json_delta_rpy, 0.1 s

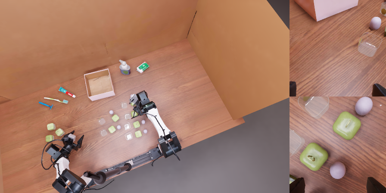R 326 -199 139, 34 19 -92, 53 -85 2, 56. L 301 250 112, 64 -65 -42, -71 -70 1, 69. Camera 3 -113 1429, 28 -11 -95, -37 -93 0

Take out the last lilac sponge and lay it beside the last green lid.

{"right": {"position": {"x": -3.4, "y": -10.8, "z": 4.3}, "rotation": {"roll": 0.7, "pitch": -1.0, "yaw": -1.5}, "grip": 0.67}, "left": {"grip": 0.77}}
